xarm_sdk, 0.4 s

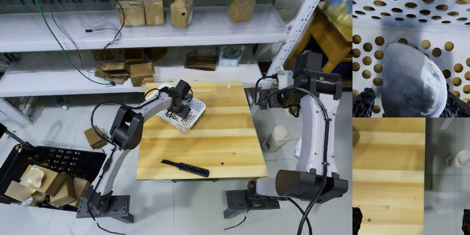R 277 -363 311, 47 -2 -88, -3 -100 1, 94. L 446 -36 28, 30 -20 -93, -58 -81 -2, 64. Camera -146 0 876, 55 -1 -83, -4 -100 -2
right.set_servo_cartesian([277.3, -363.3, 311.5, 179.4, -28.0, -1.2])
right.set_gripper_position(850)
left.set_servo_cartesian([445.9, -36.1, 28.2, -179.0, -21.2, -36.0])
left.set_gripper_position(578)

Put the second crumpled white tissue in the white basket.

right.set_servo_cartesian([277.2, -363.3, 311.5, 179.4, -28.0, -1.2])
left.set_servo_cartesian([437.9, -29.0, 94.5, -179.0, -23.3, -36.0])
left.set_gripper_position(504)
